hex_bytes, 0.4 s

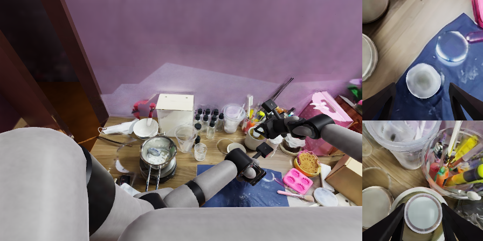R 338 578 521, -39 72 57, 82 -1 57, 41. L 272 645 355, 48 82 32, 55 1 -84, 63. Base. Camera 685, 0 71 70, 100 1 0

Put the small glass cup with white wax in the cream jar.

7A37FF85E808800802FFF7FD7FD87980080080048E800800800
